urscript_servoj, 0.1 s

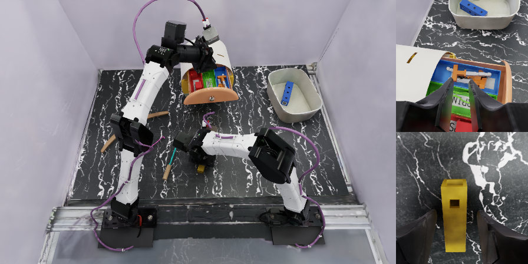R joints 61 119 85 -51 24 76, 225 26 19, 39 -13 -91, -27 -96 2, 51. L joints -24 130 146 -46 42 27, 484 -19 313, 31 -88 -37, -95 -30 -8, 21. Camera -178 25 951, 50 2 -86, 0 -100 -3
servoj([1.0638, 2.0761, 1.4816, -0.8877, 0.4142, 1.3239]) # right
rq_move(111) # right
servoj([-0.4200, 2.2699, 2.5448, -0.8083, 0.7398, 0.4708]) # left
rq_move(197) # left

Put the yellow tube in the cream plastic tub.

servoj([1.0625, 2.0669, 1.4759, -0.8773, 0.4135, 1.3225]) # right
rq_move(110) # right
